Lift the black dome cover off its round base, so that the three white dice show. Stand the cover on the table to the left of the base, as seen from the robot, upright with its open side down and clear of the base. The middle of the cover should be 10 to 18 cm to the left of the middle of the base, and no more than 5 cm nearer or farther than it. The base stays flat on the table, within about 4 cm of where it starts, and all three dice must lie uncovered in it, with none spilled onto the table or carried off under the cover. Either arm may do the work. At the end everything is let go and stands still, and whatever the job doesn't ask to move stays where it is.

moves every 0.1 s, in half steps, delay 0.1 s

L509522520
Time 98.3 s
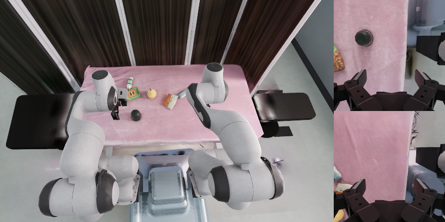C561 R554735386501600498506498400085e559648269 L429736377501600498505498400085e435648261

L516544543
L530584574
L543622596498498500500
L551652609494496500500
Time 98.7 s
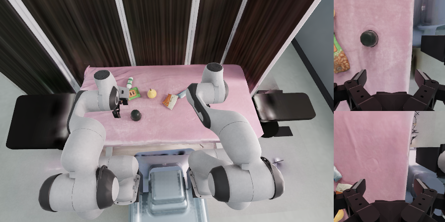C561 R554735386501600498506498400085e559648269 L430740383500600502504502400085e435646267

L555666611492494498500
L551674603492494498500
L547672600494494496500
L538658580494494498500
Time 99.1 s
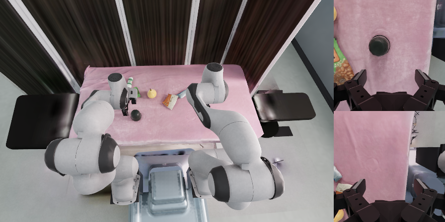C561 R554735386501600498506498400085e559648269 L436762397499600502504502400085e435641292

L529644562494494498500
L518610541496494500500
L511582527
L505548516
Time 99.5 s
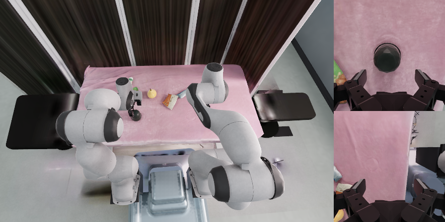C561 R554735386501600498506498400085e559648269 L440783406501600500506500400085e434643316

L503524510
L502510508
L502506508
L502506506
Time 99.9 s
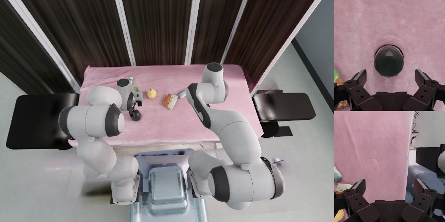C561 R554735386501600498506498400085e559648269 L441785406501600500507500400085e434645320

L502508504
L502508502
L502508502
L500506502
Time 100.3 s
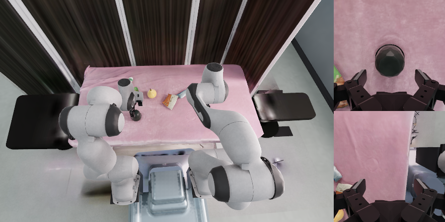C561 R554735386501600498506498400085e559648269 L441785407500600500507500400085e434645321

L500504502
hold
hold
hold
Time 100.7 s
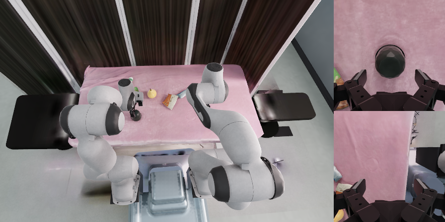C561 R554735386501600498506498400085e559648269 L441786407500600500507500400085e434645322

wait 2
L500524500
L502550500
L502574500
L500590496
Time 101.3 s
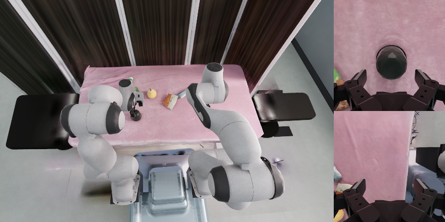C561 R554735386501600498506498400085e559648269 L441789408499600501507501400085e434646324

L500584496
L498570498
L494546502
L492528506
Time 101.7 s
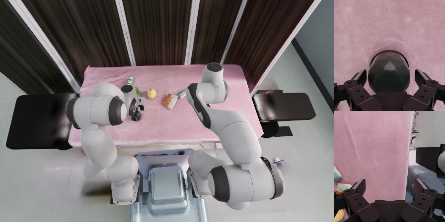C561 R554735386501600498506498400085e559648269 L442801406500600500507500400085e434650334

L492510506500500500492
L492502506502500500492
L492498504502500500493
L492498502
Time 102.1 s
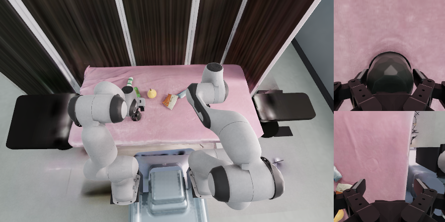C561 R554735386501600498506498400085e559648269 L442804407500600500507500400077e434652337

L492498502
L492498500
L492500500
L494500500
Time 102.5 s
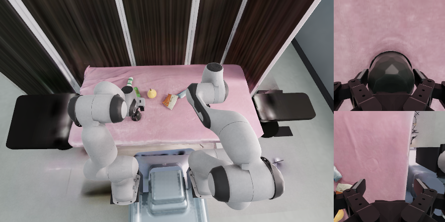C561 R554735386501600498506498400085e559648269 L442804407500600500508500400077e434652337

hold
hold
L502500498500502500460
L502500498500502500460
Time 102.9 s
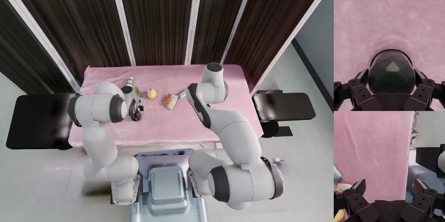C561 R554735386501600498506498400085e559648269 L441804407500600500508500400076e433652337

L500500498500502500460
L500500498500502500460
L500500498500500500460
L498500498500500500460
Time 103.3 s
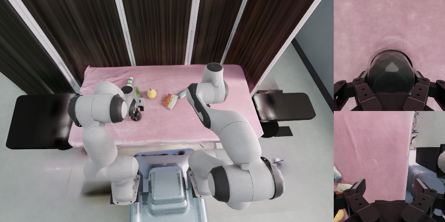C561 R554735386501600498506498400085e559648269 L441803407500600500507500400067e434652337

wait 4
L500492492
L499484486
L499464484
L499444480
L491422486
L484408491
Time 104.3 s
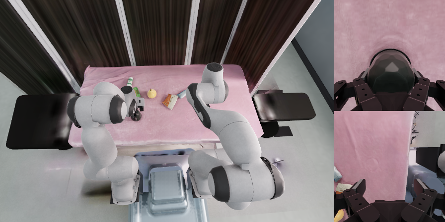C561 R554735386501600498506498400085e559648269 L441802407500600501506501400067e434651335

L486422491
L491444490
L497468486
L501484484
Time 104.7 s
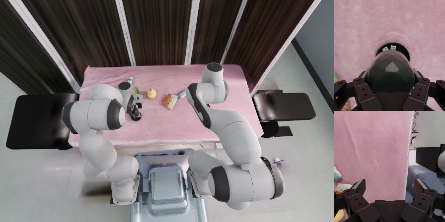C561 R554735386501600498506498400085e559648269 L439792408499600502506502400067e433647327

L501488486494496498490
L500488490
L502486496
L504488500
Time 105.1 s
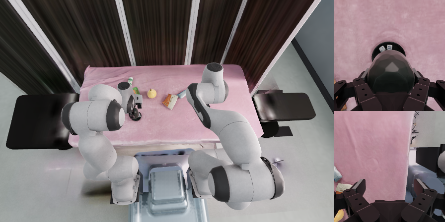C561 R554735386501600498506498400085e559648269 L439792406500600500507500400067e433647326

L504492500
hold
hold
L498504500
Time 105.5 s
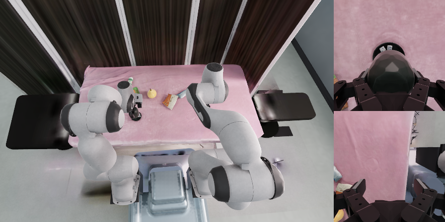C561 R554735386501600498506498400085e559648269 L439790406500600500508500400067e433646325

L498504500
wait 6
L468500500
L436498499
L394498497
L364496495
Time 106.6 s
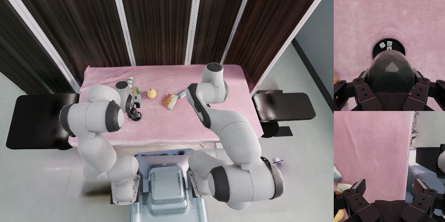C561 R554735386501600498506498400085e559648269 L435791406500600499508499400067e432646324

L354512493
L358526493
L400550495
L440572503
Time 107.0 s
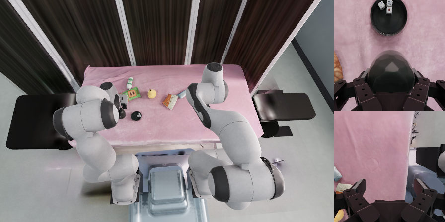C561 R554735386501600498506498400085e559648269 L413791404500600499508499400067e427646325

L475578511
L495574516
L499556518
L497540522
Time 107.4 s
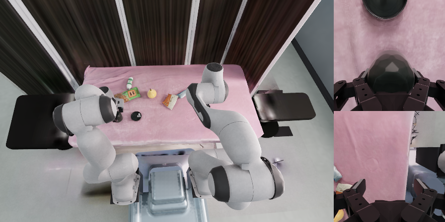C561 R554735386501600498506498400085e559648269 L408800402500600499508499400067e424649331

L497524524
L497514522
L499510522
L499510520
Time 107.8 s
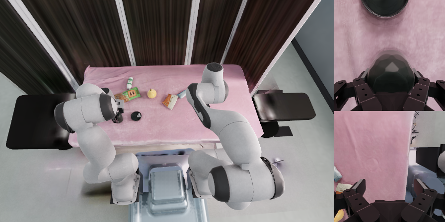C561 R554735386501600498506498400085e559648269 L408803402500600498508498400067e424651334

L499510520
L499510518
L499510516
L499510512
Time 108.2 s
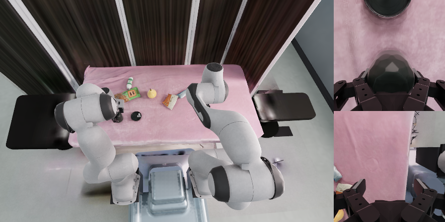C561 R554735386501600498506498400085e559648269 L408803403500600499508499400067e424651335

L498508506
L498504502
L496500500
L496496498
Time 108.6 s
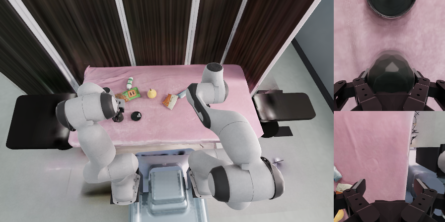C561 R554735386501600498506498400085e559648269 L408804405500600500508500400067e424652336

L498498498
hold
hold
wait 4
L500498498500500500518
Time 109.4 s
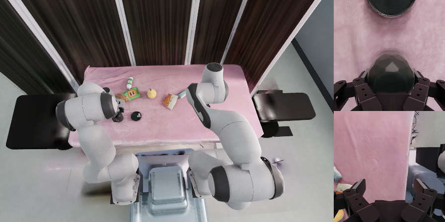C561 R554735386501600498506498400085e559648269 L407804405500600500508500400067e424652336

L500498498500500500518
L500498498500500500518
L500498498500500500512
hold
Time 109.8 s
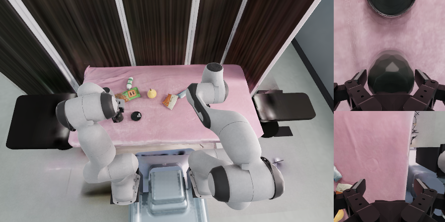C561 R554735386501600498506498400085e559648269 L407804405500600500508500400084e424652336

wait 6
L500468492
L503438488
L503392486
L503354484
L503378484
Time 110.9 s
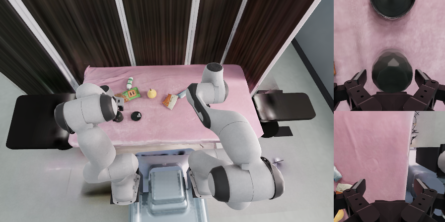C561 R554735386501600498506498400085e559648269 L407797406500600500508500400085e425650331

L503416482
L503464478
L503496478
L501510482
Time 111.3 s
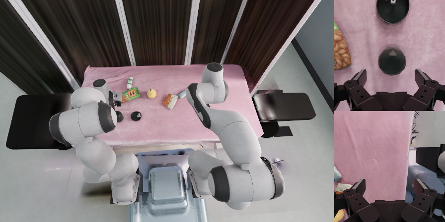C561 R554735386501600498506498400085e559648269 L408783405500600502508502400085e427644319

L501508488
L498504494
hold
hold
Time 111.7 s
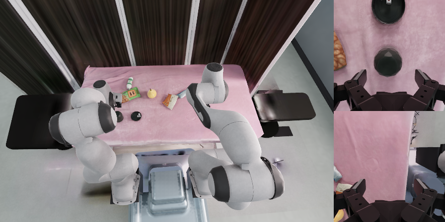C561 R554735386501600498506498400085e559648269 L408784403500600500508500400085e427644319

hold
hold
hold
hold
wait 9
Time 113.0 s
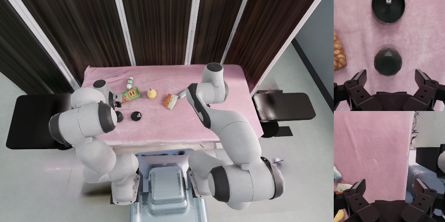C561 R554735386501600498506498400085e559648269 L408784403500600500508500400085e427644319

done
